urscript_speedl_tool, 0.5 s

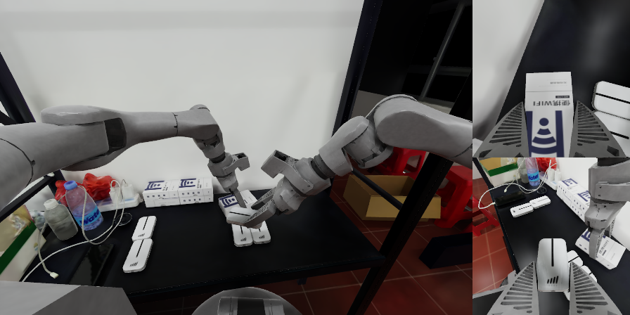R 43 406 417, -58 78 23, 37 0 93, 61. L 5 522 615, 28 94 18, 43 4 -90, 94. Base. Camera 557, 0 46 89, 100 1 0

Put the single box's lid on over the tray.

speedl(in_tool([0.000, 0.000, 0.000, 0.00, 0.00, 0.00]), a=5) # right
rq_move(139) # right
speedl(in_tool([-0.116, 0.002, -0.042, -0.06, 0.00, 0.16]), a=5) # left
rq_move(64) # left
set_base([0.000, 0.000, 0.000])
